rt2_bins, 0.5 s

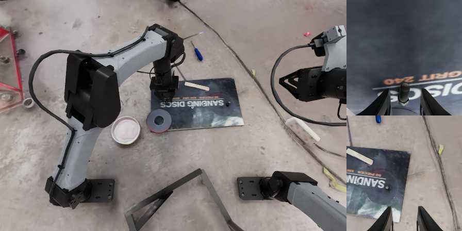R 275 -294 238, 61 18 -77, 21 -98 -6, 25. L 333 31 24, -31 -8 -95, -3 -100 9, 30. Camera 55 13 567, 35 -1 -94, -1 -100 1

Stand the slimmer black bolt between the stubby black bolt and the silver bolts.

0 128 128 128 128 128 128 191 128 128 128 128 127 127 175
